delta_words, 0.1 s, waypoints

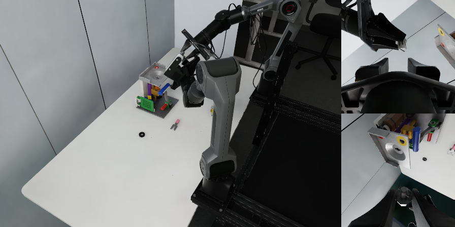R 55 577 972, -75 56 -35, 65 54 -54, 25. L 43 561 893, -15 -2 99, -58 81 -7, 34. Camera 851, 0 69 73, 100 0 0

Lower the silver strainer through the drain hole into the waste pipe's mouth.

R left 6 up 8 near 24 tipnear 9 ccw 1 tipright 1 close 25 L right 1 away 1 tipaway 0
